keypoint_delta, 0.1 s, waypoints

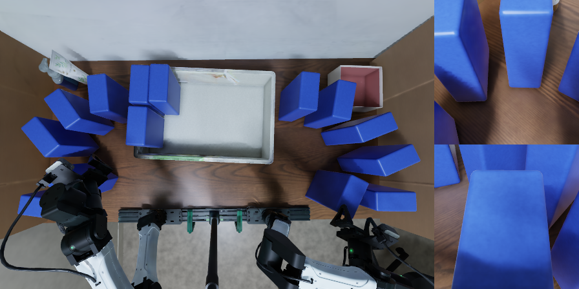R 470 602 -203, 37 53 76, 89 2 -45, 93. L -426 558 -40, -58 56 59, 75 8 66, 93. Camera 867, 0 100 6, 100 0 0

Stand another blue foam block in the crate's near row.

R500499500500502500500502500 L474519472482497498494505472
